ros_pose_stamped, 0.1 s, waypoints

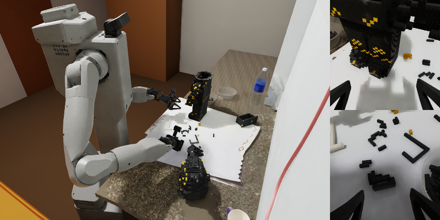R 440 -83 60, 31 75 -58, 90 -43 -7, 63. L 441 253 122, 92 2 -38, 2 -100 -2, 89. Camera 450 -1053 964, -7 82 -56, 100 9 0
right_pose: {position: {x: 0.4403, y: -0.0833, z: 0.0597}, orientation: {x: -0.759, y: -0.462, z: -0.370, w: 0.270}}
right_gripper: {position: 0.0633}
left_pose: {position: {x: 0.4408, y: 0.2529, z: 0.1224}, orientation: {x: -0.831, y: -0.002, z: -0.556, w: 0.011}}
left_gripper: {position: 0.0892}

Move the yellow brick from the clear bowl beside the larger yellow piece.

right_pose: {position: {x: 0.4377, y: -0.0946, z: 0.0643}, orientation: {x: -0.810, y: -0.406, z: -0.346, w: 0.244}}
right_gripper: {position: 0.0641}
left_pose: {position: {x: 0.4407, y: 0.2553, z: 0.1221}, orientation: {x: -0.831, y: -0.002, z: -0.556, w: 0.011}}
